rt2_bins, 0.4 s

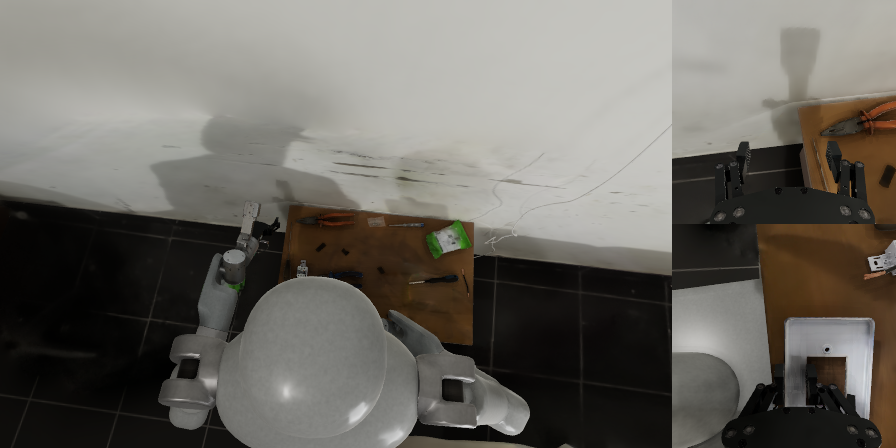R 155 -11 34, 12 66 -74, 99 -15 2, 20. L 453 230 186, 78 -13 -61, -16 -99 0, 69. Camera 38 -24 1435, 31 2 -95, 7 -100 0

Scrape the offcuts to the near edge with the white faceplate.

0 132 131 144 130 131 118 255 128 128 128 128 128 128 0
